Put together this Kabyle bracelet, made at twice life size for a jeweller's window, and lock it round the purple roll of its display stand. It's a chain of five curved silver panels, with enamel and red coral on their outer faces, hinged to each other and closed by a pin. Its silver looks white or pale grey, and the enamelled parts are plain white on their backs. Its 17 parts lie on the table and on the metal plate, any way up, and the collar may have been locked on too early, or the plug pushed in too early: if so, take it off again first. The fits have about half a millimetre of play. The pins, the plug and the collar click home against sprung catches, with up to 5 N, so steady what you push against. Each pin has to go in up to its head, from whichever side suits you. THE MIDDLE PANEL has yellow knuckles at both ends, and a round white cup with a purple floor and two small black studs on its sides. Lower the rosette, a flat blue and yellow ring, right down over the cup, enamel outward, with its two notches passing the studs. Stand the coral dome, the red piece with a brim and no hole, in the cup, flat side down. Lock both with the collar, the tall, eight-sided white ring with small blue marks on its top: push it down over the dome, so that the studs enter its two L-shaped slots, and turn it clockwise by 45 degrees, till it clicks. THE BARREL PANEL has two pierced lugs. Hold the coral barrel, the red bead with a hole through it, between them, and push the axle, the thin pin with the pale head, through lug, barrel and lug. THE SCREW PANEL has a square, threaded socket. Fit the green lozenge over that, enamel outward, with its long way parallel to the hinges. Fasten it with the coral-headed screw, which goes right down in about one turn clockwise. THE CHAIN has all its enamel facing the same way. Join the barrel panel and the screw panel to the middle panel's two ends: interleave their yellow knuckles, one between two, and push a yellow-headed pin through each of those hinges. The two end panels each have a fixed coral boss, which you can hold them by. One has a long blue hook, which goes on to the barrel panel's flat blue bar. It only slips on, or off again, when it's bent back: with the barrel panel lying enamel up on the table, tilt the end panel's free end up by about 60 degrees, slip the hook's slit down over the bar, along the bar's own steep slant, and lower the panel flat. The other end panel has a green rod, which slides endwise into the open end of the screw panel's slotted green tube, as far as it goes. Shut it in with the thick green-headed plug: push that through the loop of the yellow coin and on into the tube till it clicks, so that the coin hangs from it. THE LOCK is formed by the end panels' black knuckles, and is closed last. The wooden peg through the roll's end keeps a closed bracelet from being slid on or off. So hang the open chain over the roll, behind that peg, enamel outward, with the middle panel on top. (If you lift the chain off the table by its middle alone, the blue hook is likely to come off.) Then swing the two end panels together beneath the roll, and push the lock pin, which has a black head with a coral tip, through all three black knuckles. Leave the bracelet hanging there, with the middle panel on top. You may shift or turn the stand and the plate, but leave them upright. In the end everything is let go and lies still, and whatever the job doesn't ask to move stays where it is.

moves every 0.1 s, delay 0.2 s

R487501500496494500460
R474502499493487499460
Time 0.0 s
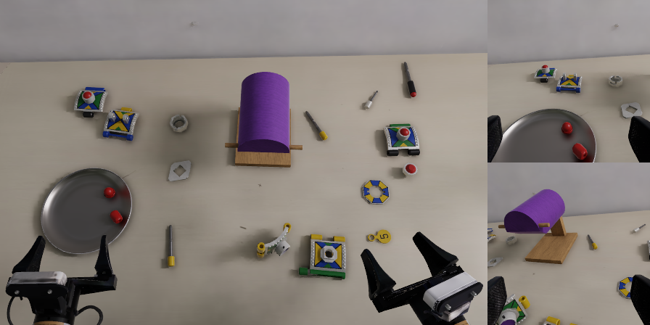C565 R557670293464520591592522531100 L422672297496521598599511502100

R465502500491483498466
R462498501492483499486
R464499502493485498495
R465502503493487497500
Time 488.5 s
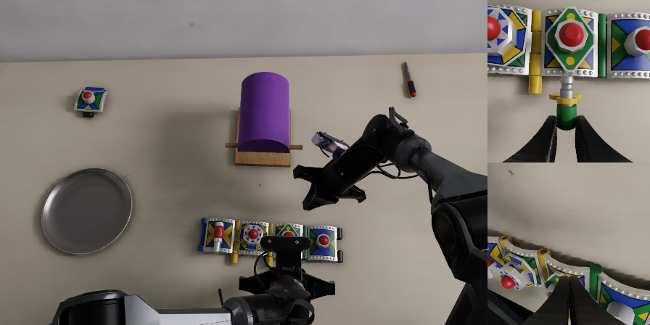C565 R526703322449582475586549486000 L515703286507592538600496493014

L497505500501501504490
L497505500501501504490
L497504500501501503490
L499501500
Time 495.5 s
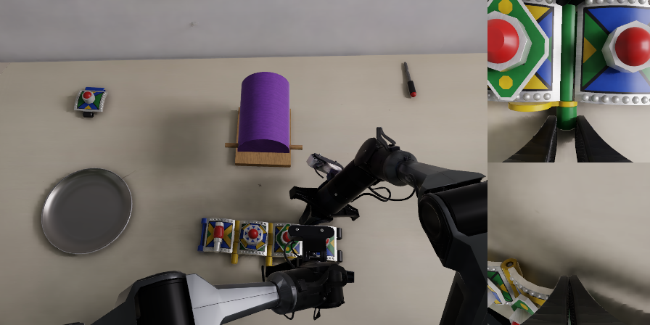C565 R525716316449582473586549487000 L526717290500596527600502493014

R499504475491495500500 L499493523504500499490
R499504475490495500500 L500493524504499499490
R499504475490495500500 L500493523504499499490
R499504476491495500500 L499493523505499499490
R499504475491495500500 L499494523505499498490
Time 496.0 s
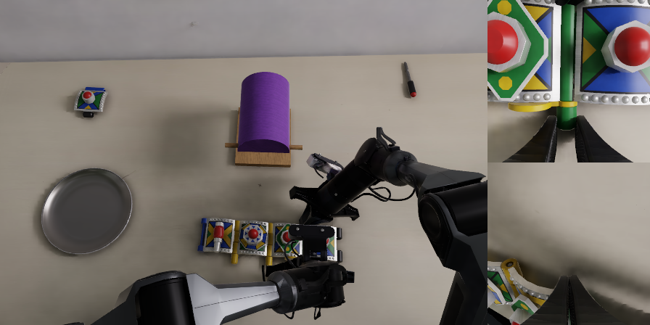C565 R525716316449582473586549487000 L526717291499596527600503492014

R499504475491495500500 L499494523505499498490
R499504475490495500500 L499494523505499498490
R499504475490495500500 L499493523505500498490
R499504475491495500500 L499493523505500499490
R499504475491495500500 L499494523505500499490
R499504475490495500500 L499494523505499498490
R499504475490495500500 L499494523505499498490
R499504475491495500500 L499493523505499498490
R499504475491495500500 L499493523505500499490
R500503482493496500500 L499495517504500499490
R500502487495497500500 L500496513503500499490
R500502490496498500500 L500497510502499499490
R500502489496498500500 L500497510
R500503491496498500500 L500497508
R501502494497499500500 L500498505501500499490
R501502497499500500500 L500498503
R501502500 L500499500
R501501503500501500500 L500499498500500500490
R501501503 L500499498
R501501502
R501501502
R500501502
R500501502
R500501502
R501501502
R500501502
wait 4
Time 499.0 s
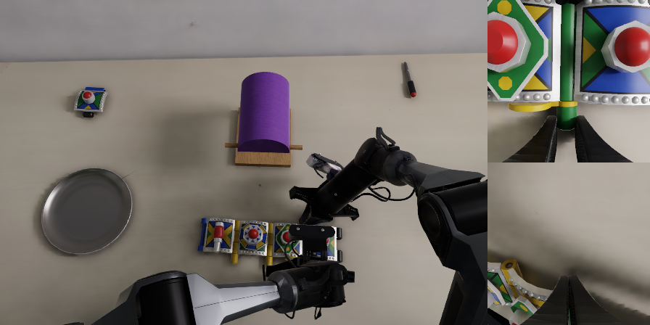C565 R525716316449582473586549487000 L526717291499596527600503492014

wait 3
R501491503 L499500500500500500523
R501481506 L499500500500500500523
R501467505 L499487499500500500518
R502456503 L500474498
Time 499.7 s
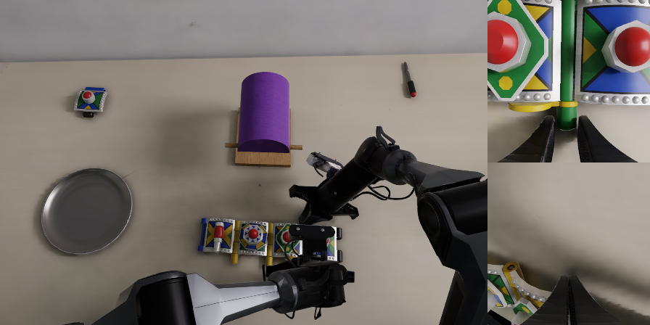C565 R525715318448582474586550485000 L525717290499596527600504492034

R503467499 L501471498
R503481498 L502474498
R502493497 L503481497
R502497498 L503485497
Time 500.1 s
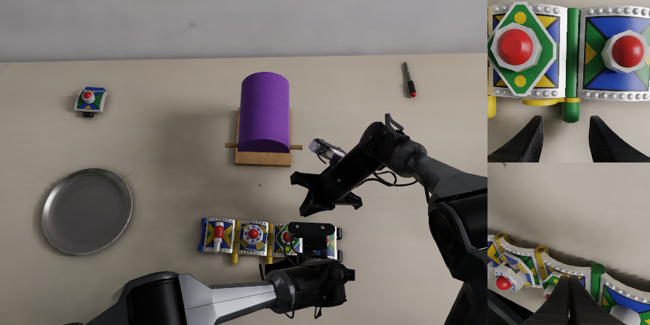C565 R525705319448581474585550485000 L525711291499596528600503493036

R502497498 L503486497
R502497498 L503485497
R502497498 L503484497
R501498499 L504487497
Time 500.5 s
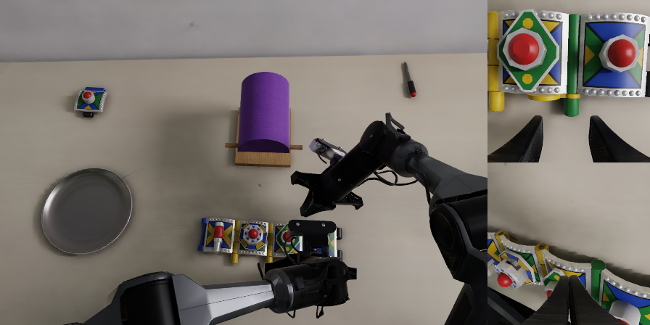C565 R525704319449582474586549485000 L525708290498596527600504493036

L504490497
L504493497
L504494497
L504494497
